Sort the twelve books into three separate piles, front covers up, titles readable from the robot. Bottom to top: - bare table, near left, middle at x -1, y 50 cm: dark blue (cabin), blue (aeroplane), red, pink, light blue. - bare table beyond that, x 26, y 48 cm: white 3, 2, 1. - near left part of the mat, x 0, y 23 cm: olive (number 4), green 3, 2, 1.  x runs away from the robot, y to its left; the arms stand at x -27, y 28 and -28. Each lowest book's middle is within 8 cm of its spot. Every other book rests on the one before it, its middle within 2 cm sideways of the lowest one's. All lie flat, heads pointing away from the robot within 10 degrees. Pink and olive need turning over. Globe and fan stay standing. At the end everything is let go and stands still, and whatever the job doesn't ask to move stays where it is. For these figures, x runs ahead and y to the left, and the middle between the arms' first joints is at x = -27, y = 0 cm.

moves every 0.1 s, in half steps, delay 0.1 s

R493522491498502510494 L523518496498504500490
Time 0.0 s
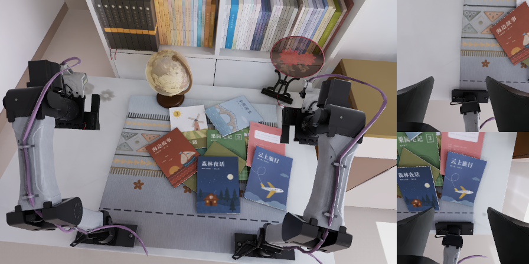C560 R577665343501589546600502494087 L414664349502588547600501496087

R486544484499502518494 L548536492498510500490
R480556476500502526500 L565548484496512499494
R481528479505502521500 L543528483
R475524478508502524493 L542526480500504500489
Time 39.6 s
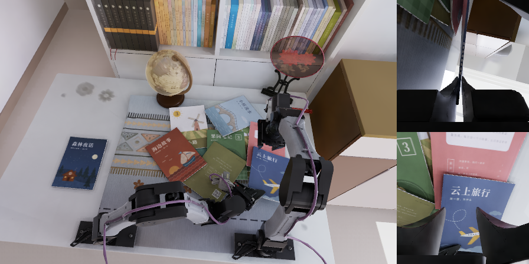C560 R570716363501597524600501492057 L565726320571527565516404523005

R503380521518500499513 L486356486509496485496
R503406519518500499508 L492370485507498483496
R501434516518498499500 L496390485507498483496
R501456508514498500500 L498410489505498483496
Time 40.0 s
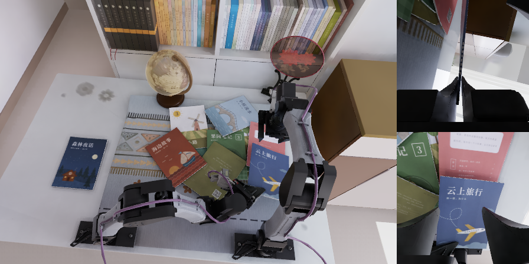C560 R571706365501596526600501492070 L563718320571527565517404522005

R501460506512500500500 L497420491505498485496
R501458506512500500500 L498418489505498483496
R501458506512500500500 L498418489505498483496
R501462508512500500500 L499422492505498485496
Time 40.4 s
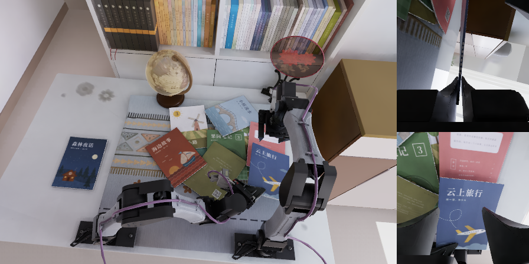C560 R571704365501596528600501492070 L563717319571526566516404521005

R501472504510500500500 L501434496502498486496
R502488502 L500456500502498490496
L500480502
hold
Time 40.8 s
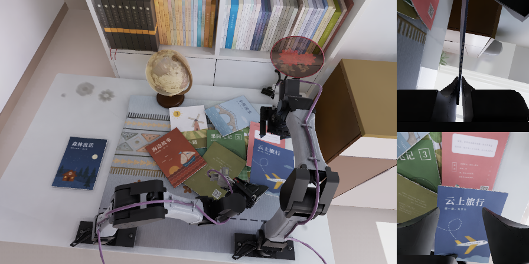C560 R571700366501595532600501492070 L563708319571521567510402520005

hold
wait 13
L481496519498508500496
L461492542498514500496
L446488560498520500496
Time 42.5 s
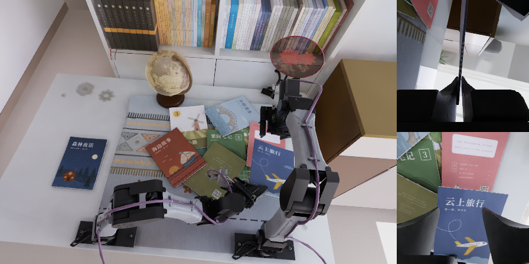C560 R571700366501595532600501492070 L561708319574522563511403521005

L436484569500520500496
L432488554500524502496
L433492538499528504496
L431496525500530502496
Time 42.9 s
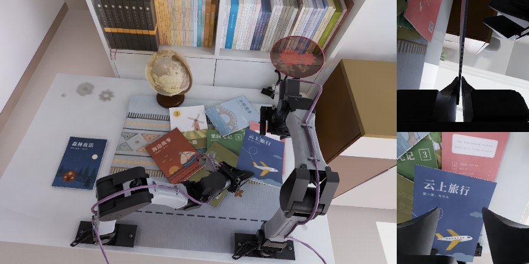C560 R571700366501595532600501492070 L549705332578522559512403522004

L426494520500530502496
L423496514500530502496
L451498504500524502496
L450500498500522502496
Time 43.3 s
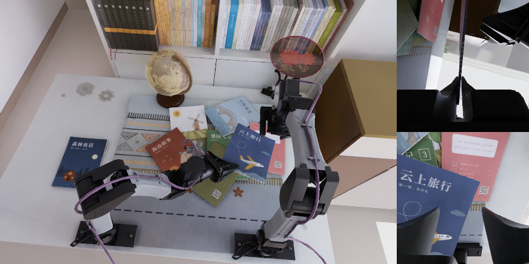C560 R571700366501595532600501492070 L536703337584523549513403522004

L440502496500524502496
L418502505499522504496
L442502505502516502496
L444502495502518502496
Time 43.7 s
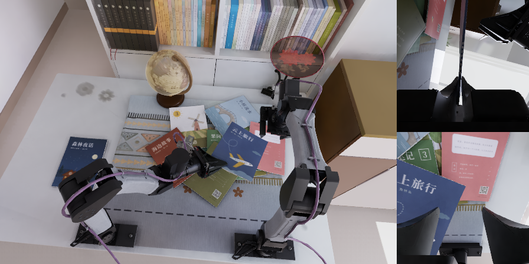C560 R571700366501595532600501492070 L526702339586523545514403522004

L435508489499520504496
L415506496497518504496
L442504497500514502496
L445504489500514502496
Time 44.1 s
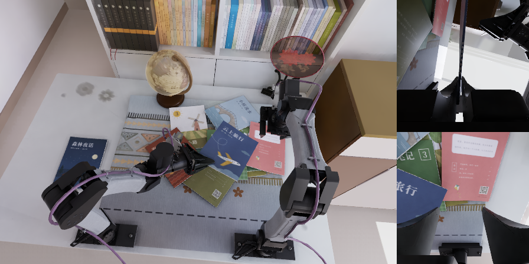C560 R571700366501595532600501492070 L515701340588523540515404522004

L434512485497516504496
L414512490497514506496
L440508492500512502496
L443506487500512502496
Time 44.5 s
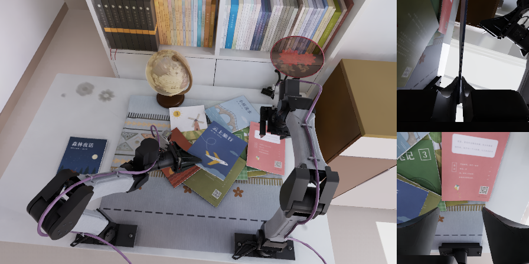C560 R571700366501595532600501492070 L503701339589525537517404522004

L435510487498510502496
L416510492497508504496
L443508491498508502496
L445508489500508502496
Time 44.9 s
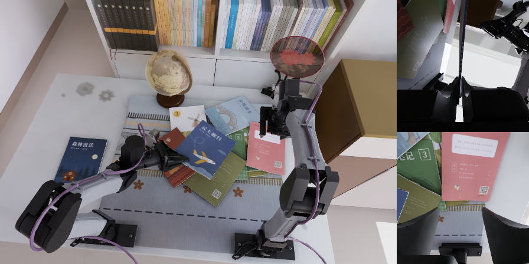C560 R571700366501595532600501492070 L491700340589526538518404523004

L435512491496506501496
L417514499496500501496
L444510495
L446510493500504500496
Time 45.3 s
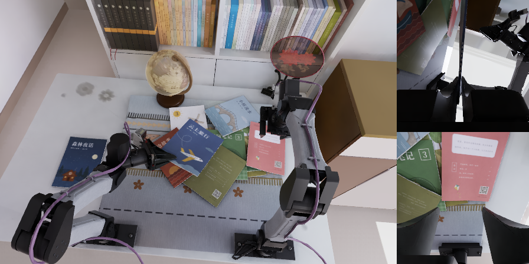C560 R571700366501595532600501492070 L481700342587527542517405525004

L438512498496502501496
L420514507496496501496
L449506502
L450498506504502499496
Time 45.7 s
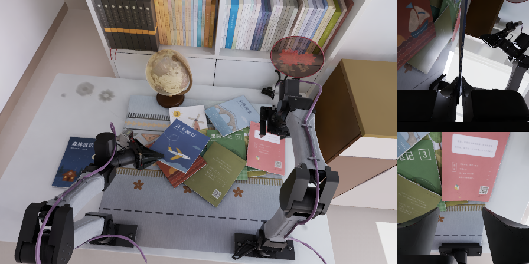C560 R571700366501595532600501492070 L469703345583530546517406530004

L442498509503500496496
L423496522502494498496
L450490518
L448490518507502497496
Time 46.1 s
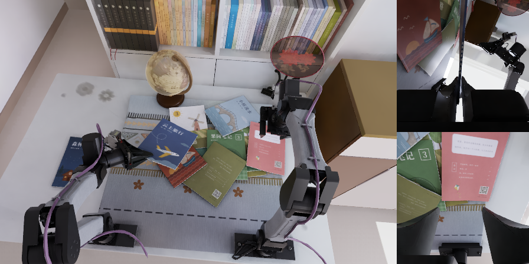C560 R571700366501595532600501492070 L459704347580532551516407533004

L438494518503500496496
L421498524503496496496
L448492518507500497496
L447492514509502495496
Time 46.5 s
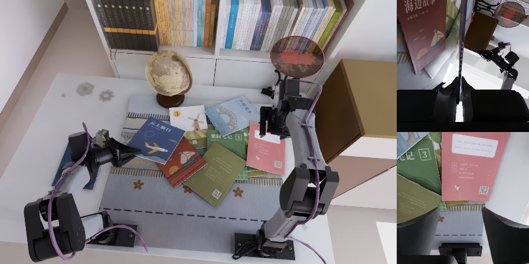C560 R571700366501595532600501492070 L448705350576534556514408536004

L439492512505500495496
L420496519505496495496
L445492515511500496496
L443492511513502496496
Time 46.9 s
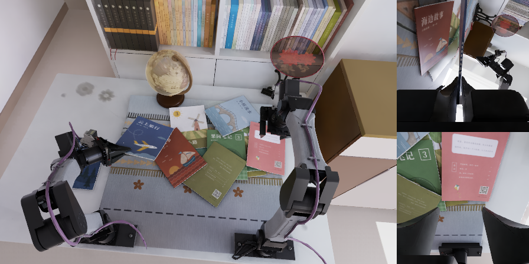C560 R571700366501595532600501492070 L437706353572536560513409539004

L436492506509500493496
L415494510509496493496
L442492511515500496496
L440492506517500497496
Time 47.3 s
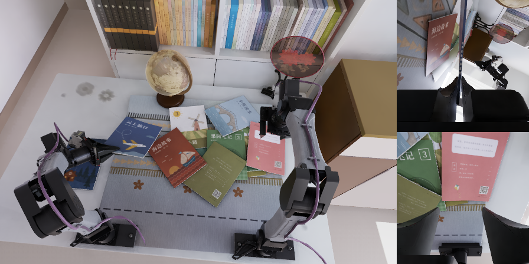C560 R571700366501595532600501492070 L426707353569537562511410542004

L433492501513498494496
L415496502513494494496
L409498501517496497496
L410498495516496499496
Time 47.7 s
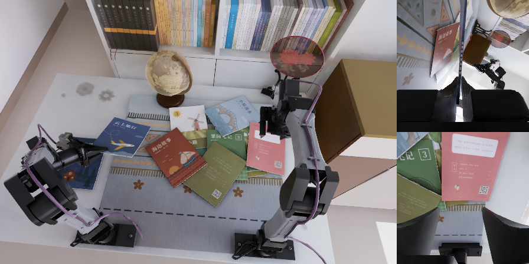C560 R571700366501595532600501492070 L414707352567538564508411545004

L408502495518494499496
L435502500520496501496
L436504494516496501496
L432504485511494496496
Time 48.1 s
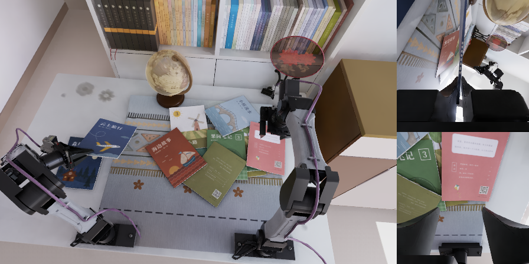C560 R571700366501595532600501492070 L403708350565537566508410543004

L412510481511490498496
L433512489512494500496
L438512484510494500496
L433512475509494497496
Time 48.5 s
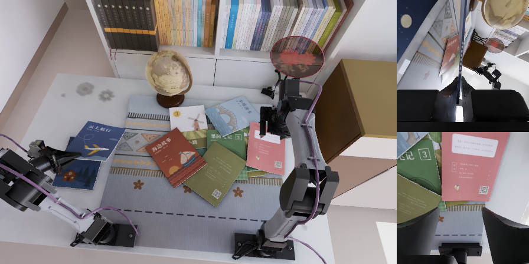C560 R571700366501595532600501492070 L393708346562537569507410542004

L422516469507490495496
L437518477507492497496
L451516480507494497496
L459512481505494495496
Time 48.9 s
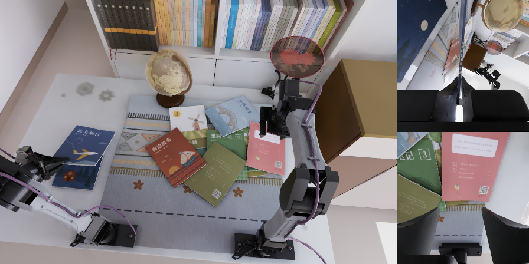C560 R571700366501595532600501492070 L383710342560537571506410542004

L459514479505492493496
L462514482505494493496
L468512485505494493496
L471512489505494493496
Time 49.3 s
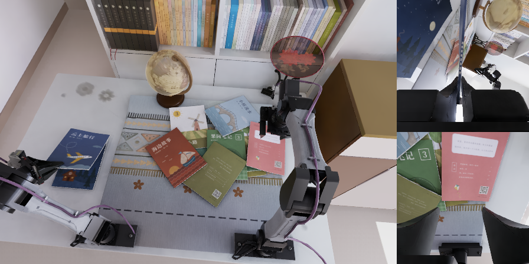C560 R571700366501595532600501492070 L378711338558538572507409542004

L475510490504494490496
L477510492504494490496
L477510492504492488496
L477510492504492488496
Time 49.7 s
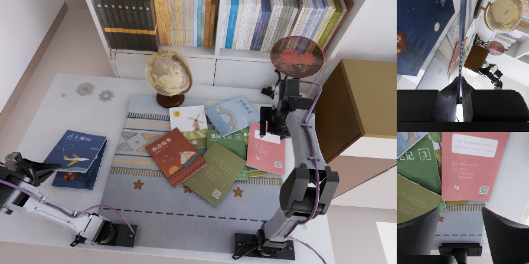C560 R571700366501595532600501492070 L376711336558538572508409542004

L481508495502492488496
L486508498502494488496
L488506500502494488496
L489506502504494488496
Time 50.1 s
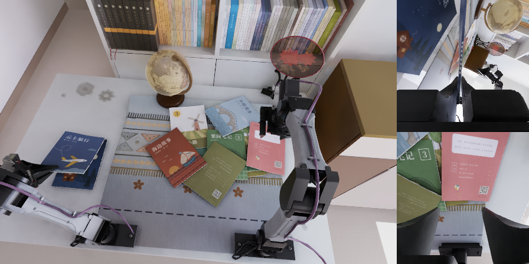C560 R571700366501595532600501492070 L375712335557539572508410542004

L489506502504494488496
L489506502504494487496
L491504503504494490496
L493500505505494495496
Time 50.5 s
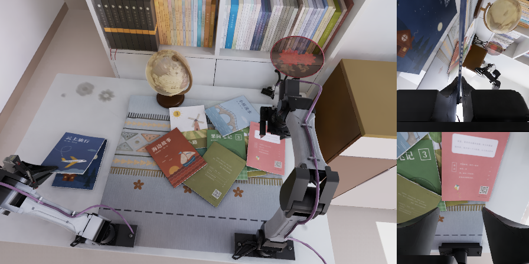C560 R571700366501595532600501492070 L374713335558536573503409542004

L495496505504496499496
L497496504
hold
hold
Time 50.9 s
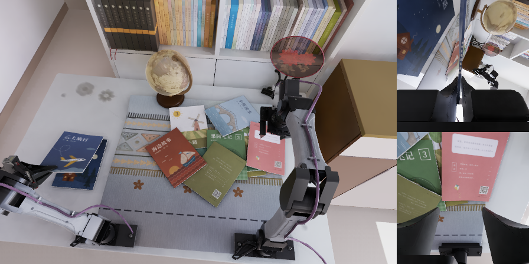C560 R571700366501595532600501492070 L373712336557534574503409540004

hold
L501522496
L501544496498498498496
L501556496
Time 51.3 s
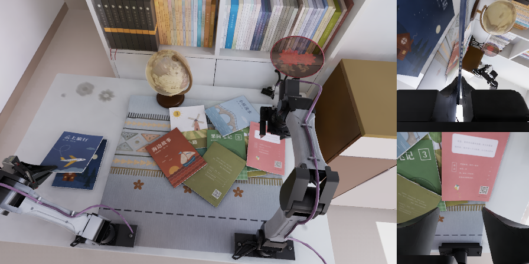C560 R571700366501595532600501492070 L372715336556535575503408540004

L509556495497500495496
L514548490497502495514
L514546486496504499508
L516552478494506511513
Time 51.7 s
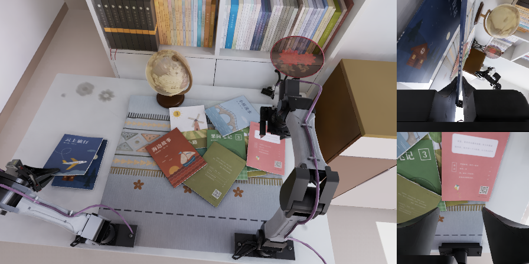C560 R571700366501595532600501492070 L372722336556534576503408539014

L516558476493510519506
L521560473490514525508
L523560471487516528500
L524554476485518530509
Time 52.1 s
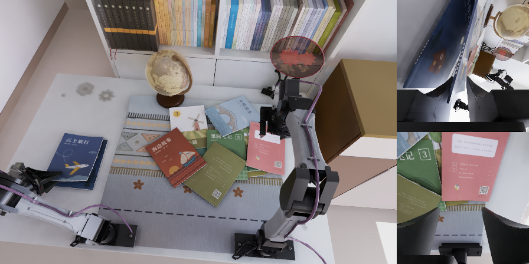C560 R571700366501595532600501492070 L372732334553540575515409539023

L524544480483520532507
L519524473484516526500
L516512462483512519500
L513510443484510514500
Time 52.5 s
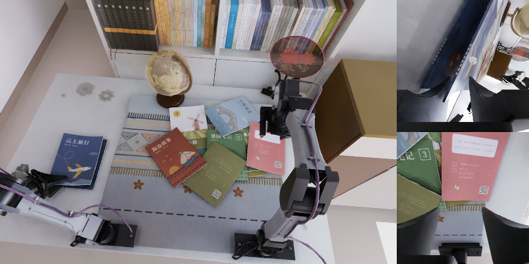C560 R571700366501595532600501492070 L373737332551548571525412541029

L510508427486510512500
L503490421484510514500
L501470431481512519500
L497436447480514523508
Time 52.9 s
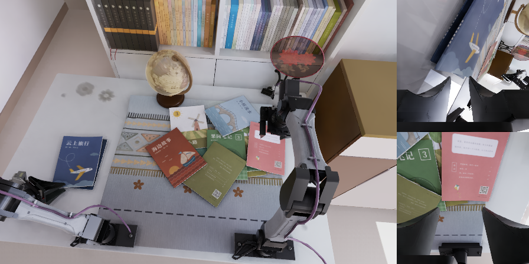C560 R571700366501595532600501492070 L373735323551551570525414545029

L489410456478512525508
L480402460475510528509
L480402464471508530505
L489438470474506522500
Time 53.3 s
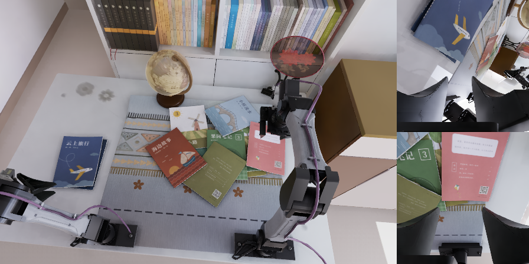C560 R571700366501595532600501492070 L371718319548560564534420549041

L494474477479504515500
L501500480483504507500
L505504483485504506500
L505502485487504506500
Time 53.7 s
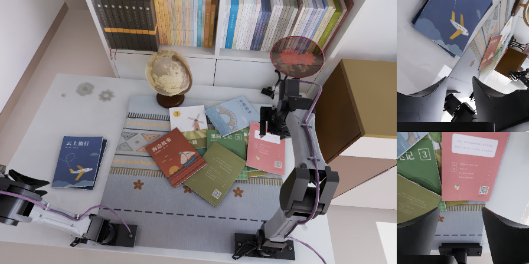C560 R571700366501595532600501492070 L370715317545564562537424552041

L504500487489504504500
L504500490491504505500
L503498494493502505500
L503498496
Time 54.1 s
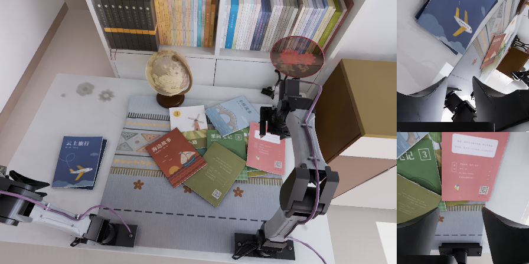C560 R571700366501595532600501492070 L370715315545568558539426555041

hold
hold
L502504502
L502504502
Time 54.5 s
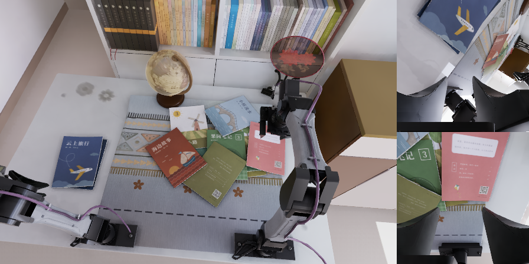C560 R571700366501595532600501492070 L370715315544569557540428556041

hold
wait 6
R475506506495494507496 L523502522502502502500
R449512512490490514500 L544504544501504506500
R430516519486486522500 L559496558501506506500
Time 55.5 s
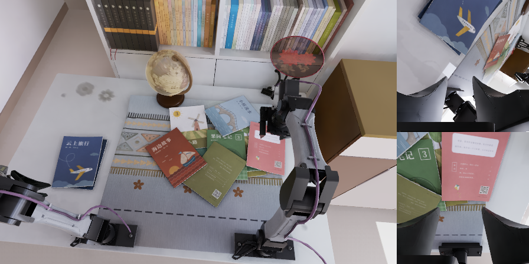C560 R570703365499596528600503493067 L373718317544570556543429556041

R411508534494484525495 L563486559501504508495
R404500541499484528495 L566486555501502508495
R402496543499484530500 L571488552499500506500
R400496538499486532500 L575490547499500506500
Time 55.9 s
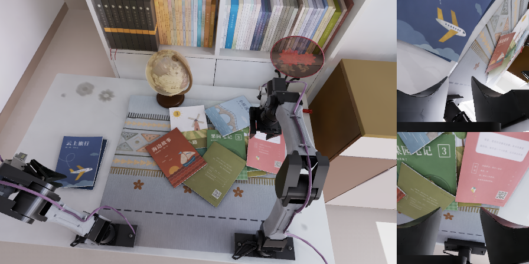C560 R557707370486597521599514502062 L384718327542573553551432553037

R401498536500488535500 L578492541499500504500
R401494532502490537500 L579492535497500504500
R404490529502490539494 L580494531497500506492
R405488525502490539494 L581496525495502507492
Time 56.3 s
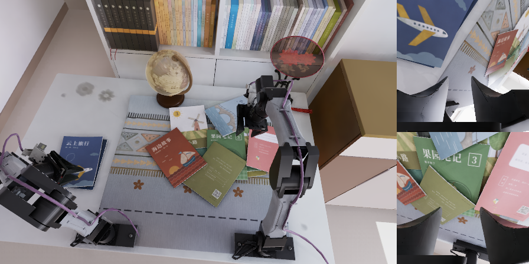C560 R545710374470594517596529507060 L397718334540575552558435549034

R407488521502490539500 L580500519493502507495
R408486515500490538500 L579504515492502511494
R409484509496490538500 L577508511490502513494
R414482506496490538500 L576508506490502513500
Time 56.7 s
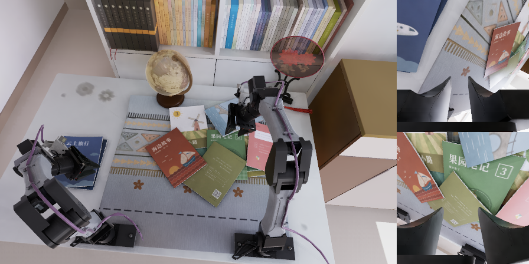C560 R533712375455588513589544511057 L412718337539578549566439544024

R415482502494490539500 L574510508487502516494
R417482499492490539500 L571512510487504518494
R421482497490490537500 L563514510489502520500
R426482494490490537495 L558516516489502520493
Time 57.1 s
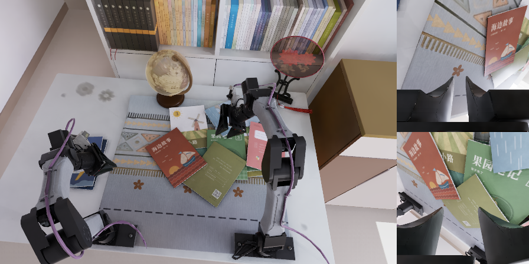C560 R523714373441581505581558511057 L427719339537582544575446538018

R429480488488488537495 L557516524488502522494
R433478487486488534500 L554514529488502522500
R436480483485488532500 L553514535488500522500
R440480480485488532500 L553504545494500521500
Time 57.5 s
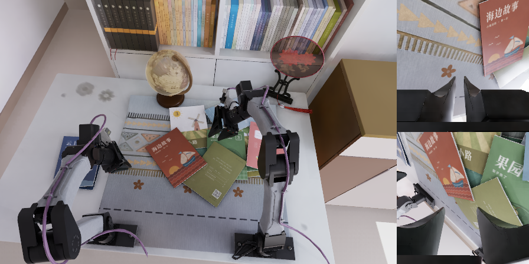C560 R515715371431572495572569508052 L440723340533588534583456534013

R444478481485486532500 L554496553498500522500
R457478489492490525500 L559496550501500520494
R468478499499492518500 L561496548501500518494
R477476502504494513500 L560496544501500516500
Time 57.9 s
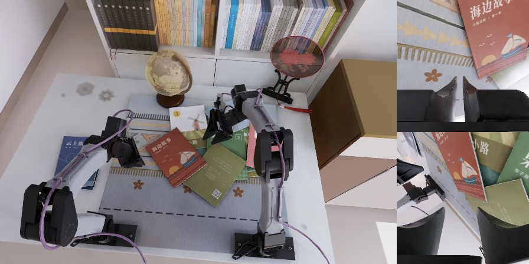C560 R511715367425565487565576504052 L452724344529591529588463529004

R481478505504494511500 L538494541504496513500
R483480505505496509500 L531494533504496511496
R483482505505496509500 L530492529504496511500
R486486502503496507500 L534492528505498509500
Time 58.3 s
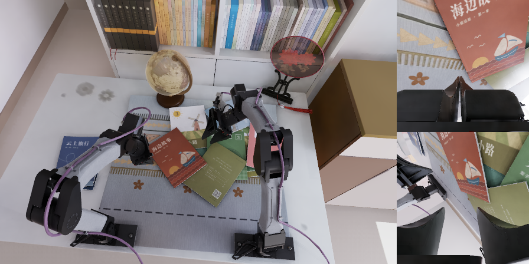C560 R509713368423563487563578505052 L460725346526593527590467527000

R492490501 L526492525505498509500
R496496501 L520494524503498509500
L517492523503498509500
L515494523503498509500
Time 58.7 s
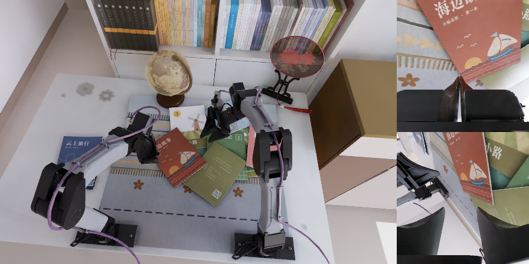C560 R508712368422561487561579507052 L465725347524593526592469526000

L513494520505498507500
L513494520505498507500
L513492520503498507500
L509492522505498507500
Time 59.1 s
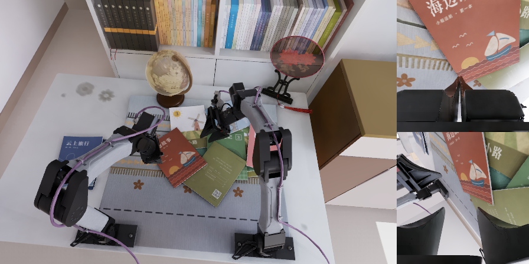C560 R508712368422561487561579507052 L468725347524594525592470525000

L503492521505496507500
L499494518505496505500
L499494520503496505500
L497494518503498505500
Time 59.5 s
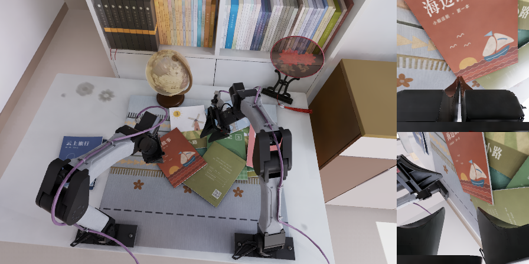C560 R508712368422561487561579507052 L468725347523594526592470525000

L499492518503498505500
L497494516503498505500
L496496510
L497500504
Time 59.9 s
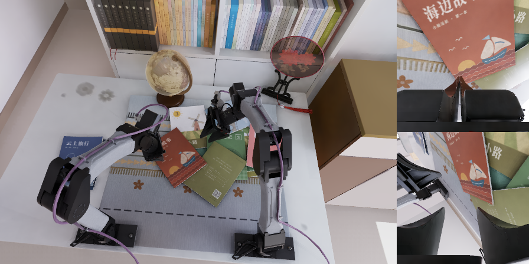C560 R508712368422561487561579507052 L468724350521594527592471526000

hold
hold
hold
hold
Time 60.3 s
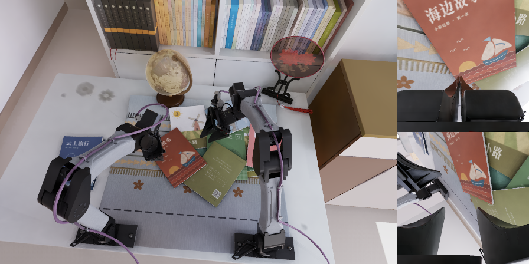C560 R508712368422561487561579507052 L468724350521594527592472526000

R491530503501500496500 L494520501
R483558505502500490500 L487542504
R477582502498500488500 L482560501
R480592487490502486500 L476572486491500505500
R485588481488504488500 L479566482491500505500
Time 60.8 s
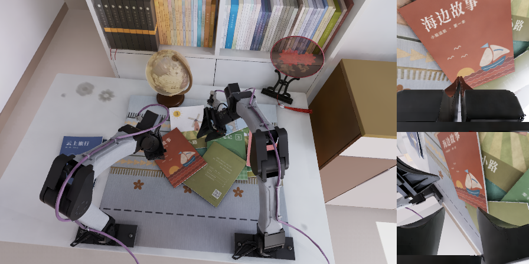C560 R504720371424564489562577513052 L468730352521593529592471526000

R491574480487506490500 L484554485493502503500
R493560483489506492500 L484544485
R499544484489504494500 L484534485
R499540484489504494500 L484536485
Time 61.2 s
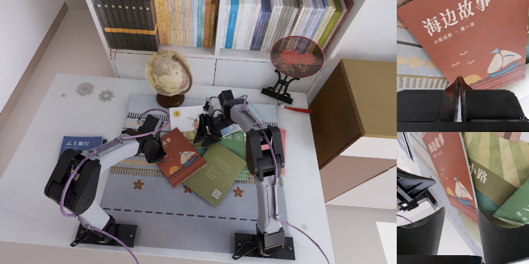C560 R501728370426566488565575512052 L468735352521594528592472526000

R498538486491504494500 L484538487
R499538484491504494500 L484540485
R499538482490504496500 L483538483
R501536484490504496500 L483532483
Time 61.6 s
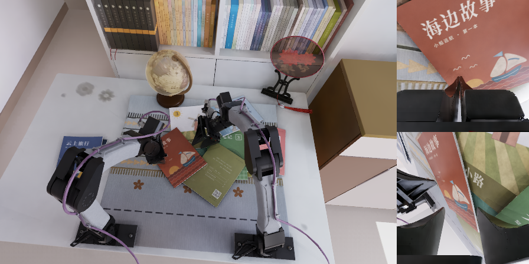C560 R500731370426566489565575512052 L468738352521594529592472526000

R499536484490502496500 L484532485
R497534483490502496500 L486534488
R497530483492502497500 L486532488
R501524484492504497500 L485526483
